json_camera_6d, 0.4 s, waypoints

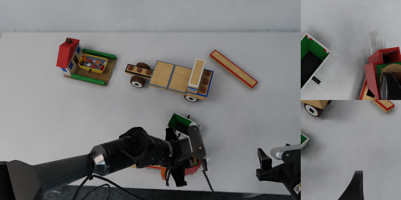R 310 128 673, -6 -43 90, 99 -15 -1, 64. L 103 158 719, 55 29 78, 15 89 -43, 12. Camera 849, -6 -41 -91
{"right": {"position": [0.310, 0.128, 0.673], "rotation": [-0.138, -0.889, -0.436, 0.989, -0.150, -0.007], "gripper": 0.064}, "left": {"position": [0.103, 0.158, 0.719], "rotation": [0.822, -0.352, -0.448, 0.147, 0.891, -0.430], "gripper": 0.012}}

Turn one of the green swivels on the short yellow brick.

{"right": {"position": [0.310, 0.128, 0.673], "rotation": [-0.138, -0.890, -0.435, 0.989, -0.151, -0.006], "gripper": 0.065}, "left": {"position": [0.104, 0.158, 0.719], "rotation": [0.822, -0.122, -0.557, -0.146, 0.900, -0.412], "gripper": 0.000}}
